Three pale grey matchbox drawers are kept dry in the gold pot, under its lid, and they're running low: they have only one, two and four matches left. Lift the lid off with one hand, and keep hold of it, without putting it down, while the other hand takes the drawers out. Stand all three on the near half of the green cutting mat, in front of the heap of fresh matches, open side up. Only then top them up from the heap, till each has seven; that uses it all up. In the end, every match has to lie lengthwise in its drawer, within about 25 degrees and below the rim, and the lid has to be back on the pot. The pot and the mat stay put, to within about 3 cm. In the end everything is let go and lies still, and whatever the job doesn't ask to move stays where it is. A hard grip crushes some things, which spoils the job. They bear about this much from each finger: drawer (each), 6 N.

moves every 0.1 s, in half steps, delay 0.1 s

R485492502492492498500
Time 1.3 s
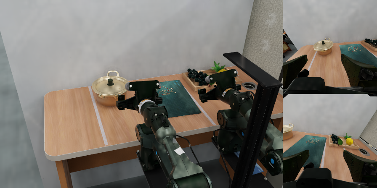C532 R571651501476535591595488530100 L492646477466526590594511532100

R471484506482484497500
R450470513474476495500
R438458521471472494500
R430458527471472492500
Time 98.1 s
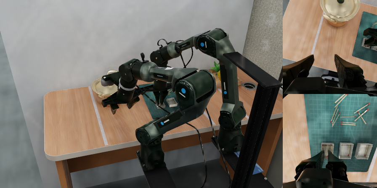C532 R520679511501600499597499525009 L481657470480592533585500553060

hold
R500478500
R500458500
R502462509500488500500
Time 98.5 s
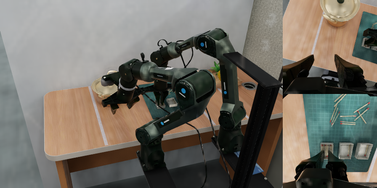C532 R520679511501600499597499525009 L481657470480592533585500553060

R501470517502476501500
R501482525502464501500
R502486530504456501500
R503488532504454499500
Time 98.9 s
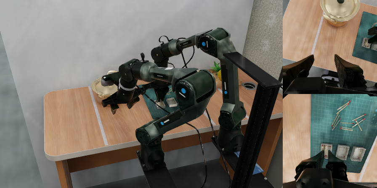C532 R521676514500600500592500538009 L481657470480592533585500553060

R504492530502452499500
R504494530502452499500
R504494530502452499500
R502492530502452499500
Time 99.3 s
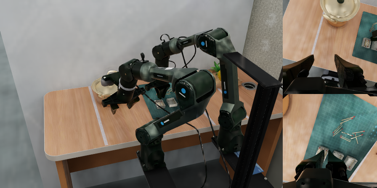C532 R522676518501600501579499562009 L481657470480592533585500553060

R501492532504452499500
R501492532504452499500
R503492532504452501500
R501492532502452501500
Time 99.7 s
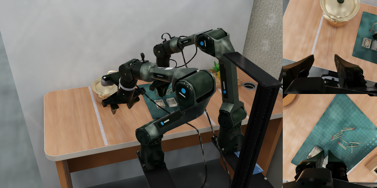C532 R523676523501600502559498581009 L481657470480592533585500553060

R501492534504452501500
R497492532504454501500
R497492532504454501500
R496492534503454503500
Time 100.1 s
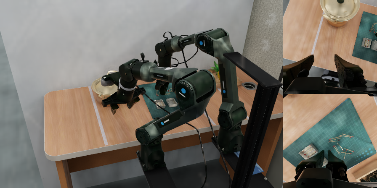C532 R524676527501600502535497593009 L481657470480592533585500553060

R498492535503452503500
R497492532505452504500
R497492532505452504500
R495492532503454503500
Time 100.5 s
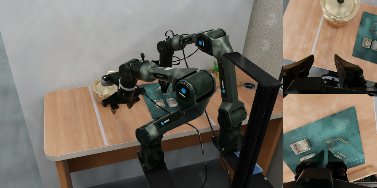C532 R526676532500600504508496600009 L481657470480592533585500553060

R495492532503454503500
R492492527503456503500
R492492521503454503500
R492498514501468502500
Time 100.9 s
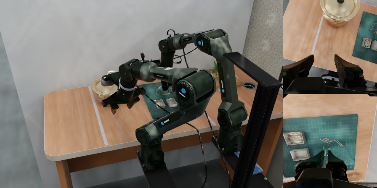C532 R527676537499600505482495598009 L481657470480592533585500553060

R493504510499482502500
R493506510497494503500
R493508510497496503500
R493504508497498503500
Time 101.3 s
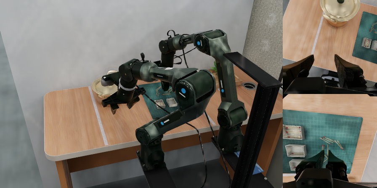C532 R527678538500600503470497595009 L481657470480592533585500553060

R492500506
R491496504
R491492504
R491492502
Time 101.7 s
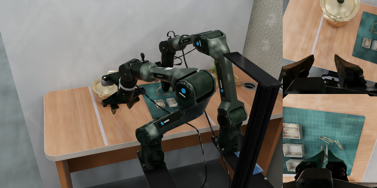C532 R528679538500600502469498595009 L481657470480592533585500553060

R491492502
R491492502
R491492502
R496494501
hold
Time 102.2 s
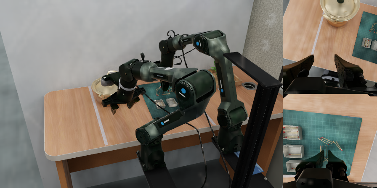C532 R527679539498600503469497595009 L481657470480592533585500553060

hold
hold
R501516496495498494500
R504534493492496491500
R504532493493496494500
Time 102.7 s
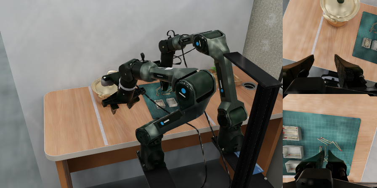C532 R526679539498600502470498595009 L481657470480592533585500553060

R504520493495496494500
R502506494
R501506496
R501506496499496498491
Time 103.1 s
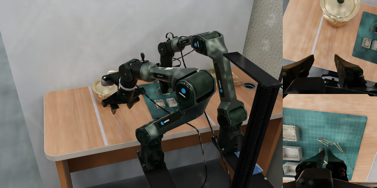C532 R526682539500600500469500595009 L481657470480592533585500553060

R501506496499496498491
R502506494
R502506494
R503504497
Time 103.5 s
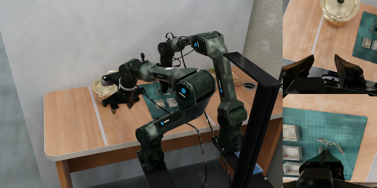C532 R526682539500600500468500595001 L481657470480592533585500553060

R500486500504500501500
R499466504507500504500
R503456503510504507500
R506448500512508508500
R509462496508524507500
R509476496507536506500
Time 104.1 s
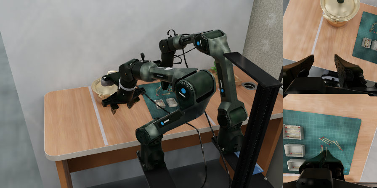C532 R527677538498600503469497595001 L481657470480592533585500553060

R513486491503546505500
R516488488502548507500
R518488489504550507500
R517488490504550507500
